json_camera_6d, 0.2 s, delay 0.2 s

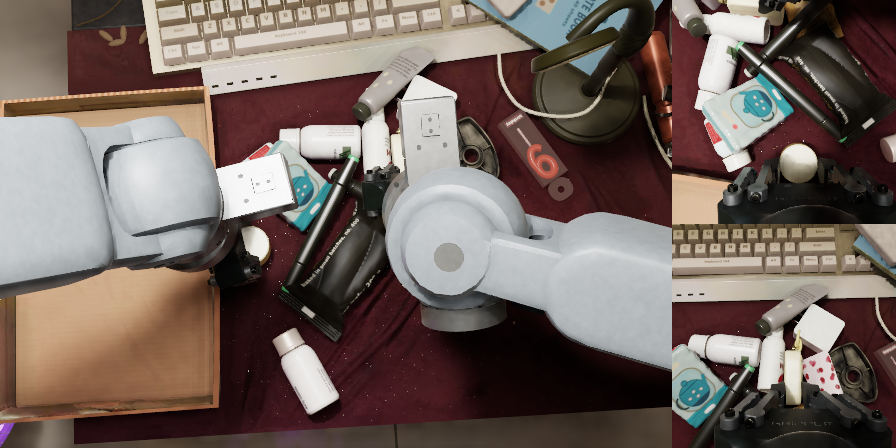R 64 -50 983, -4 -21 98, 99 -11 2, 17. L -80 21 989, 16 13 98, 24 95 -17, 36. Camera 1000, 0 -18 -98
{"right": {"position": [0.064, -0.050, 0.983], "rotation": [-0.099, -0.973, -0.210, 0.994, -0.105, 0.020], "gripper": 0.017}, "left": {"position": [-0.080, 0.021, 0.989], "rotation": [0.956, -0.266, -0.125, 0.244, 0.955, -0.169], "gripper": 0.036}}

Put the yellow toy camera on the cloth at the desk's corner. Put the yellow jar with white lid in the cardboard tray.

{"right": {"position": [0.066, -0.051, 0.972], "rotation": [-0.100, -0.973, -0.210, 0.994, -0.106, 0.018], "gripper": 0.000}, "left": {"position": [-0.079, 0.020, 0.983], "rotation": [0.956, -0.265, -0.125, 0.243, 0.955, -0.168], "gripper": 0.000}}
